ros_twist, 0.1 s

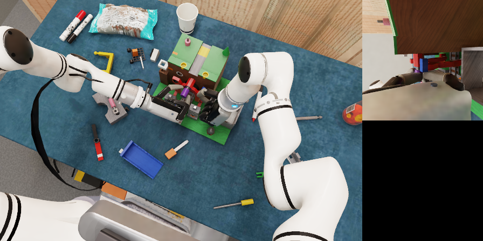R 419 19 101, 29 91 -29, -5 -29 -96, 0, tips -4 84 121, -1 110 126, -9 86 77, -27 86 72, -46 90 69. L 413 59 100, 93 -34 -17, -38 -79 -47, 24, tips -2 72 134, 0 121 141, 10 86 85, 28 87 81, 46 93 78. Camera 132 -46 767, 28 11 -95, 39 -92 0

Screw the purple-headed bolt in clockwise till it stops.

right_twist: {linear: {x: 0.000, y: 0.000, z: 0.000}, angular: {x: 0.00, y: 0.00, z: 0.00}}
right_gripper: {position: 0.000}
right_thumb: {thumb_x: 0.000, thumb_y: 0.000, thumb_z: 0.000}
right_index: {index_x: 0.000, index_y: 0.000, index_z: 0.000}
right_middle: {middle_x: 0.000, middle_y: 0.000, middle_z: 0.000}
right_ring: {ring_x: 0.000, ring_y: 0.000, ring_z: 0.000}
right_little: {little_x: 0.000, little_y: 0.000, little_z: 0.000}
left_twist: {linear: {x: 0.000, y: 0.000, z: 0.000}, angular: {x: 0.00, y: 0.00, z: 0.00}}
left_gripper: {position: 0.031}
left_thumb: {thumb_x: 0.000, thumb_y: 0.000, thumb_z: 0.000}
left_index: {index_x: 0.000, index_y: 0.000, index_z: 0.000}
left_middle: {middle_x: 0.000, middle_y: 0.000, middle_z: 0.000}
left_ring: {ring_x: 0.000, ring_y: 0.000, ring_z: 0.000}
left_little: {little_x: 0.000, little_y: 0.000, little_z: 0.000}
